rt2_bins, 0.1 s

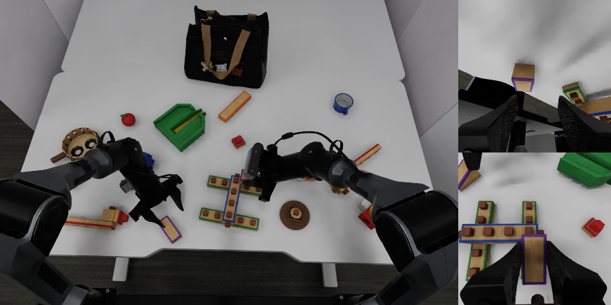R 309 -54 81, 13 60 -79, 98 -17 3, 31. L 207 146 62, -37 -37 -86, 71 -70 0, 54. Camera -3 -9 848, 44 1 -90, 3 -100 0

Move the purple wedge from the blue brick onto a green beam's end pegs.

0 127 128 128 128 127 128 255 127 130 127 128 128 126 116
